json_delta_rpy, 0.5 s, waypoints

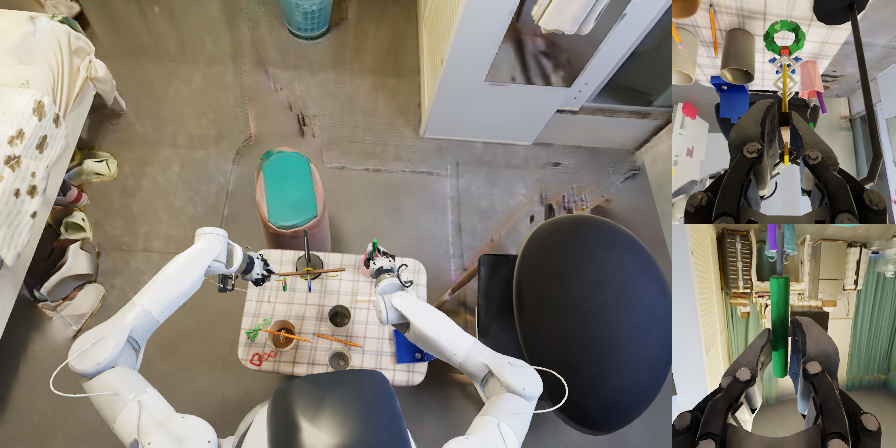R 569 -95 224, 84 22 -49, -25 97 -1, 13. L 455 198 246, 8 -50 -87, 99 15 0, 8. Camera 77 6 1433, 42 2 -91, 7 -100 2

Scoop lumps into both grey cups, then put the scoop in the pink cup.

{"right": {"position": {"x": 7.0, "y": -2.3, "z": -59.6}, "rotation": {"roll": 0.5, "pitch": 0.0, "yaw": -2.0}, "grip": 0.00}, "left": {"position": {"x": 0.1, "y": 0.2, "z": 0.0}, "grip": 0.00}}
